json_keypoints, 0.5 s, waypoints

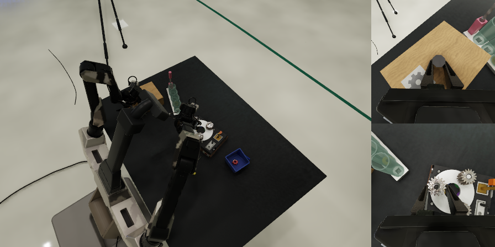R 434 33 99, 62 32 -72, 45 -90 -1, 42. L 283 386 83, 61 56 -56, 67 -74 -1, 26. Camera 47 -473 1038, 30 46 -84, 83 -56 -1
{"right": {"points": [359.9, -5.5, 184.8, 420.3, 60.6, 98.9, 448.1, 4.7, 98.1]}, "left": {"points": [209.7, 319.1, 150.6, 298.5, 368.9, 83.0, 267.8, 402.9, 83.3]}}

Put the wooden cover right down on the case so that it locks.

{"right": {"points": [358.8, -8.6, 182.8, 428.2, 38.3, 96.4, 437.3, 20.4, 96.3]}, "left": {"points": [209.7, 318.8, 150.7, 289.6, 378.4, 83.1, 276.2, 393.2, 83.2]}}
